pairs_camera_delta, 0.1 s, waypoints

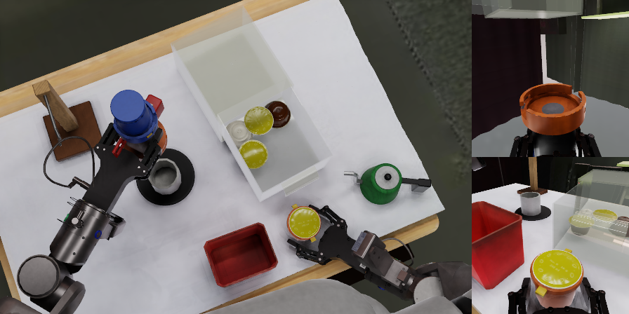R 127 130 1199, -81 -42 40, 53 -82 21, 67. L -146 -43 997, 46 -86 23, -89 -44 12, 48. Camera 1214, 0 -26 -97

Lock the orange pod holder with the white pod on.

R: position x=-3 y=-1 z=+2 rotation rx=+0.0 ry=+0.1 rz=-0.1 grip=-29 | L: position x=+0 y=+0 z=+1 rotation rx=+0.0 ry=+0.0 rz=-0.3 grip=-14
